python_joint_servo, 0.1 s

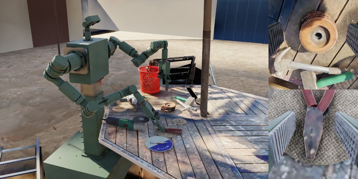R joints 139 -97 25 67 10 -74 -125, 608 -121 24, 61 9 -79, 15 -99 0, 49. L joints -155 -105 131 -60 -34 117 85, 534 191 203, 1 1 -100, -72 69 0, 74. Camera 937 -1618 861, -32 88 -34, 94 34 0
right.servo_j([2.420, -1.688, 0.444, 1.175, 0.172, -1.284, -2.177])
right.gripper.move(0.049)
left.servo_j([-2.700, -1.836, 2.285, -1.044, -0.586, 2.037, 1.483])
left.gripper.move(0.074)

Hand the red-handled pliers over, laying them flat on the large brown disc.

right.servo_j([2.431, -1.689, 0.452, 1.193, 0.181, -1.309, -2.182])
right.gripper.move(0.051)
left.gripper.move(0.075)
